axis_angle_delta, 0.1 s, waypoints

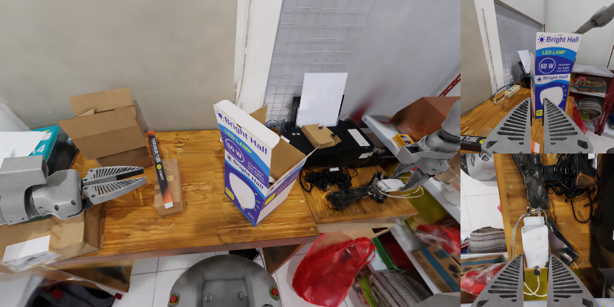R 413 -683 93, -2 -10 -99, 100 -1 -2, 47. L 332 216 297, 42 -87 -25, -90 -43 0, 22. Base. Head -4 48. Camera 55 22 679, 67 -7 -74, -6 -100 4

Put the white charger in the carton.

right position: 0.7 2.9 2.5; rotation: 0.02 -0.94 -0.34 1.8; gripper: 4.1
left position: 0.0 0.0 0.0; rotation: -0.83 -0.22 -0.52 0.1; gripper: 2.4
base: 0.0 0.0 0.0
